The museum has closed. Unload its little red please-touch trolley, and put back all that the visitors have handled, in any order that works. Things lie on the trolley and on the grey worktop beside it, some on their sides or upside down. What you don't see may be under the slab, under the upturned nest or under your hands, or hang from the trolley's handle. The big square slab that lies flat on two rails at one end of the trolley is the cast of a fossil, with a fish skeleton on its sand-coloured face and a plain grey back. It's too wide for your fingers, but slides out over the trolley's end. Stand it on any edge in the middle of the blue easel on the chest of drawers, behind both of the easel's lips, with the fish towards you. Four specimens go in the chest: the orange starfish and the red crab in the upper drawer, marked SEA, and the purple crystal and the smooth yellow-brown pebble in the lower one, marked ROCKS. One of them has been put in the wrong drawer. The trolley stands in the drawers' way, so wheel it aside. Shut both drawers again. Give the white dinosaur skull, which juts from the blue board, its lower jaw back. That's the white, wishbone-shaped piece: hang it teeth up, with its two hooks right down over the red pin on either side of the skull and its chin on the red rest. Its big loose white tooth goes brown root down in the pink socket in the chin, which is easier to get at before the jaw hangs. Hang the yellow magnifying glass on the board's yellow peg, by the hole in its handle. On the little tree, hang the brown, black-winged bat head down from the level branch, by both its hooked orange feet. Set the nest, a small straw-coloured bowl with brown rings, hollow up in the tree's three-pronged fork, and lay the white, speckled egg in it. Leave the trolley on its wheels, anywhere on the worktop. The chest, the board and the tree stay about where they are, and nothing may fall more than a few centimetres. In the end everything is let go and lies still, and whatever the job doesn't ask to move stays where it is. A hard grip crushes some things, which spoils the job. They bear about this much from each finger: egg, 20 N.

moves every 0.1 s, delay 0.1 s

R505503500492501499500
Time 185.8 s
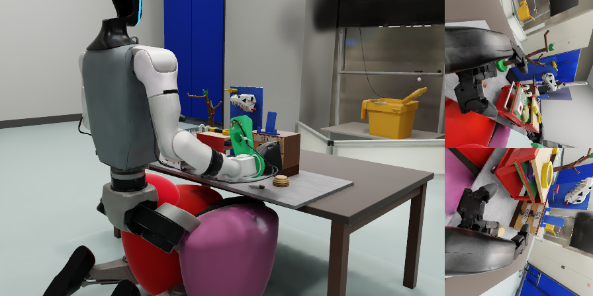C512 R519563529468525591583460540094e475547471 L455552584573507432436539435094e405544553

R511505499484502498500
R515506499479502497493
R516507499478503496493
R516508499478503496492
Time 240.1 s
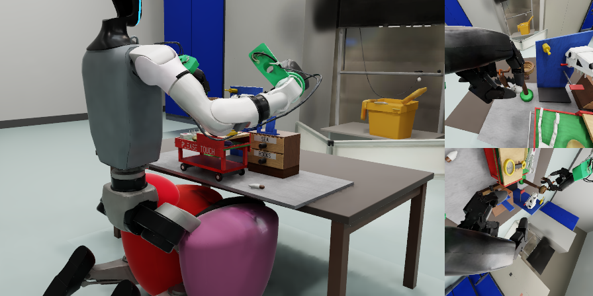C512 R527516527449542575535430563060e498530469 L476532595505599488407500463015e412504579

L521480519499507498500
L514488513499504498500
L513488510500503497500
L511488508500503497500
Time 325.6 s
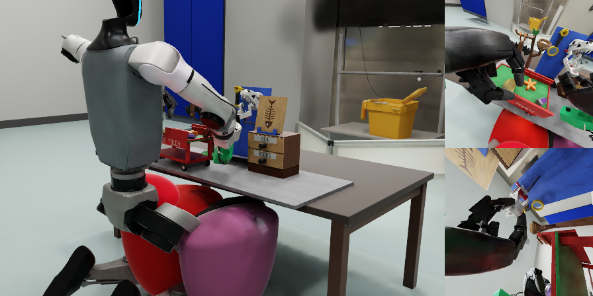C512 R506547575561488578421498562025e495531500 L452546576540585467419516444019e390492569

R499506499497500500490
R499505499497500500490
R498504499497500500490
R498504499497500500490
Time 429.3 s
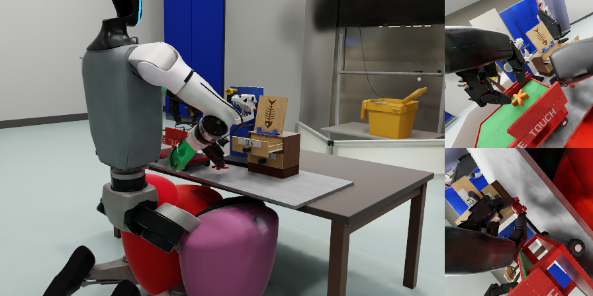C512 R496577552565574518465508593027e498532489 L468550578516594530408503540039e402504577

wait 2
R500482493498500499490
R499463486496500498490
R503450479495499497490
R506451474493498498490
R516454473492498498490
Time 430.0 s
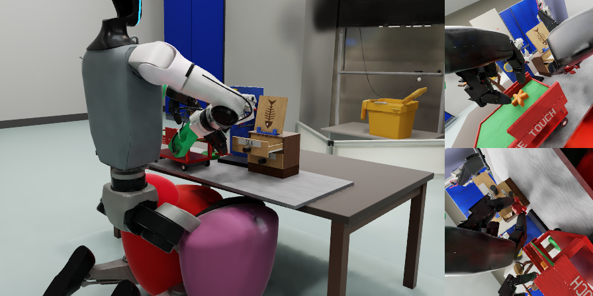C512 R499564548569571515466513593027e503524486 L468550578516594530408503540039e402504577

R522457475492498499490
R532462482495498501490
R539467488497497503490
R540481498500497505490
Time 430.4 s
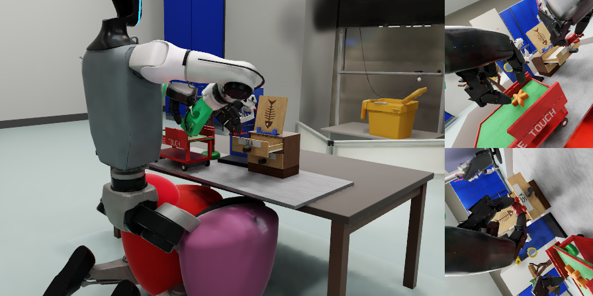C512 R510548540572569511465521591027e509509477 L468550578516594530408503540039e402504577

R540492504502497506490
R539499506503498506490
R534507505502500504490
R526513505502501503490e500511506
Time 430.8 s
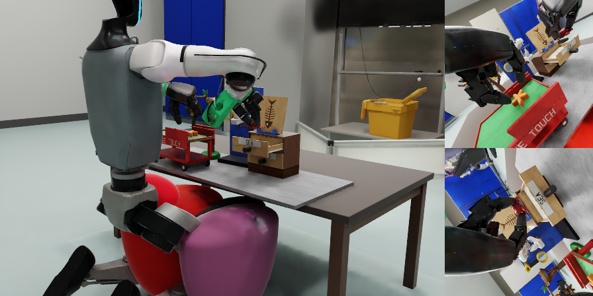C512 R521545541568572516459518590027e509503474 L468550578516594530408503540039e402504577

R518515505502501502490e500514507
R516512503
R514506503
R510507502
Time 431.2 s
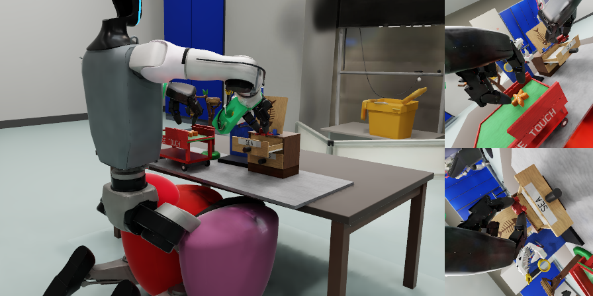C512 R527550543565574518459515590027e509507476 L468550578516594530408503540039e402504577

R507508500
R505508500
R505509499
R505509499
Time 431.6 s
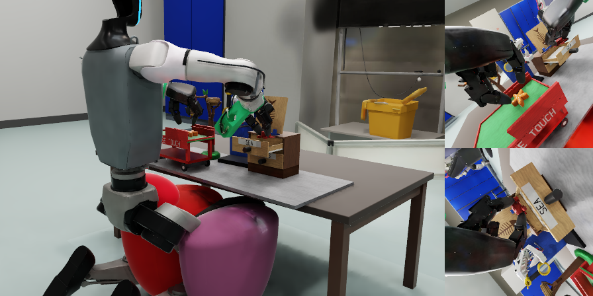C512 R528553545565573518458515590027e509509478 L468550578516594530408503540039e402504577

R506509499
R505505498
R504503498
R504501497
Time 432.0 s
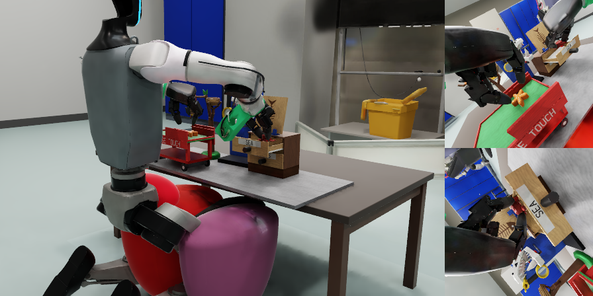C512 R529555545565573518459515590027e509510479 L468550578516594530408503540039e402504577

R504501497
R503501497
R503501497
R503501498
R502501498
R502500499
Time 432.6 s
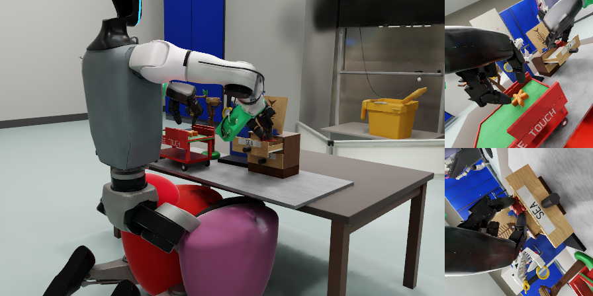C512 R530555545566573518459515590027e509510479 L468550578516594530408503540039e402504577

R500500499
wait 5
R500504500
R500507500
R500508501
R500508501
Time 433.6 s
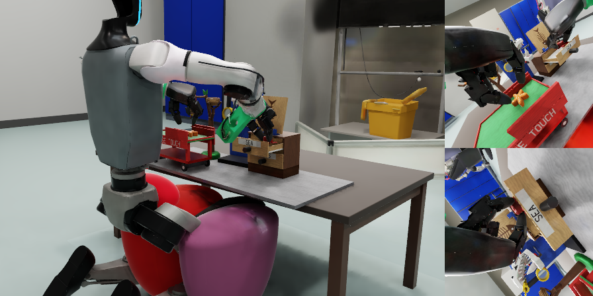C512 R530557544565574517460515590027e509511479 L468550578516594530408503540039e402504577

R499508501
R499509501
R500506501
R500503501
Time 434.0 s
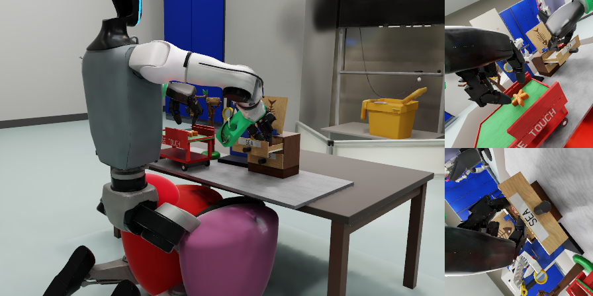C512 R529559544565574517460514591027e508512479 L468550578516594530408503540039e402504577

hold
hold
hold
hold
hold
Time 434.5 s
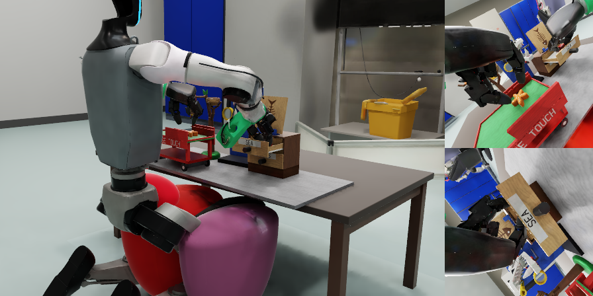C512 R530560544565574517460514591027e508513479 L468550578516594530408503540039e402504577

hold
hold
hold
R500500500500500501515
R499500500500500501515
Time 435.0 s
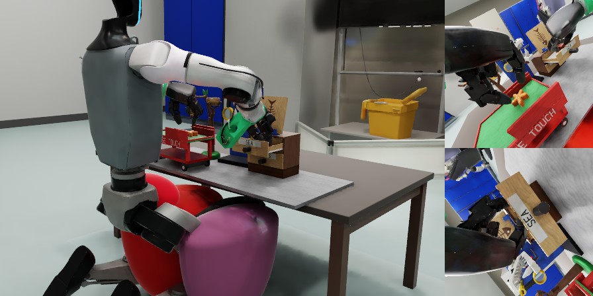C512 R530560544566573517460515590027e508513480 L468550578516594530408503540039e402504577

R499500500500500501512
R499499500500500500507
R496487496500500500506
R492475491500500500505
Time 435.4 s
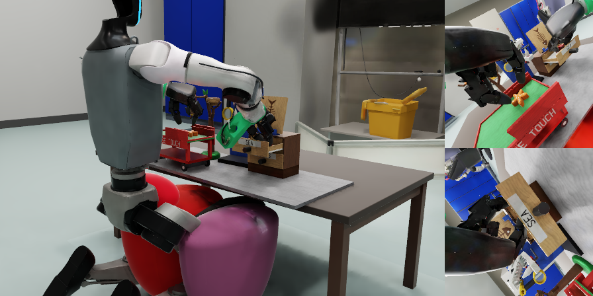C512 R529560544566574517460515590029e508512479 L468550578516594530408503540039e402504577

R490465488500500500505
R487462491502499501505
R490474495502499501505
R494487499501499501505
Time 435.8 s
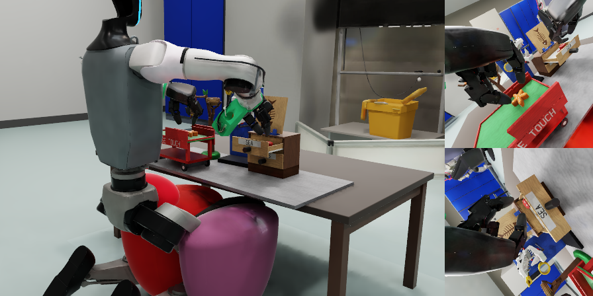C512 R527550539566573516460516590029e509507473 L468550578516594530408503540039e402504577

R498495502501500500505
R501495502501501500505
R501495502502501500505
R502496502501501500505
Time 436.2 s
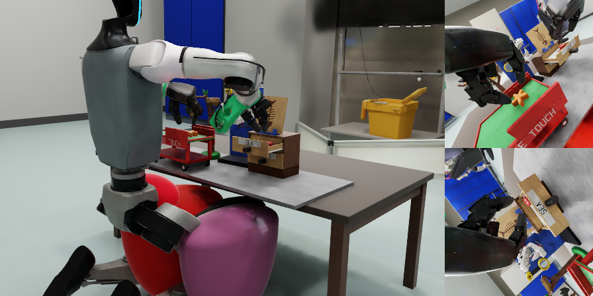C512 R525549539565574517459516590030e508506472 L468550578516594530408503540039e402504577

R501496501501500500505
R501498500501500500505
R501499500500500500505
hold
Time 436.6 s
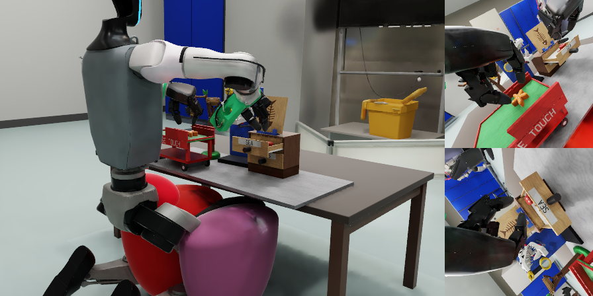C512 R526548540565574517459515590030e508505472 L468550578516594530408503540039e402504577

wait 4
L502508502
L503514504500500501500
L503517505
L501515506502500502500
